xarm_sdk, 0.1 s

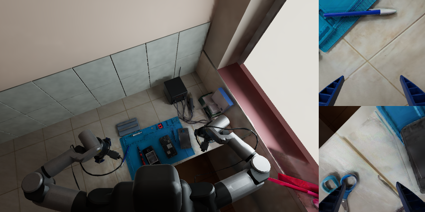R 350 -334 40, 1 7 -100, 37 93 7, 78. L 275 287 100, 0 0 -100, -92 38 0, 87. Camera 75 -42 1254, 39 -1 -92, -5 -100 -1
right.set_servo_cartesian([349.7, -334.2, 40.3, 176.2, -0.9, 158.6])
right.set_gripper_position(650)
left.set_servo_cartesian([275.0, 287.1, 100.4, 179.8, -0.2, -112.4])
left.set_gripper_position(725)

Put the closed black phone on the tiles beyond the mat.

right.set_servo_cartesian([342.1, -371.5, 40.2, 178.7, -0.3, 160.6])
right.set_gripper_position(641)
left.set_servo_cartesian([275.1, 287.1, 100.2, 179.8, -0.2, -112.4])
left.set_gripper_position(716)
